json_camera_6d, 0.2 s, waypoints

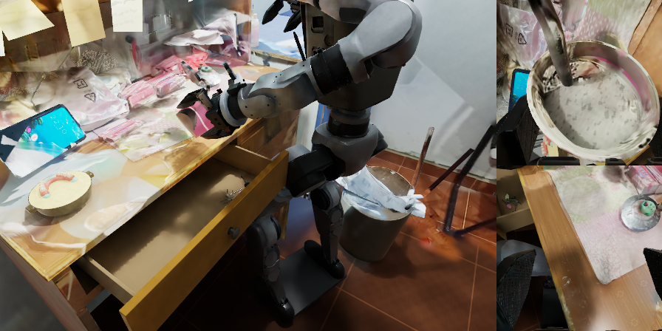R 68 -343 756, -67 74 0, -56 -51 66, 82. L -104 -89 600, -79 13 59, 51 68 53, 68. Camera 467, 0 -79 -62
{"right": {"position": [0.068, -0.343, 0.756], "rotation": [-0.488, -0.441, -0.753, -0.557, -0.507, 0.658], "gripper": 0.082}, "left": {"position": [-0.104, -0.089, 0.600], "rotation": [0.330, -0.725, 0.604, 0.510, 0.676, 0.532], "gripper": 0.068}}

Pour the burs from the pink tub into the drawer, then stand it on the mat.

{"right": {"position": [0.068, -0.343, 0.756], "rotation": [-0.488, -0.441, -0.753, -0.556, -0.508, 0.658], "gripper": 0.082}, "left": {"position": [-0.111, -0.100, 0.609], "rotation": [0.296, -0.805, 0.515, 0.573, 0.581, 0.578], "gripper": 0.027}}
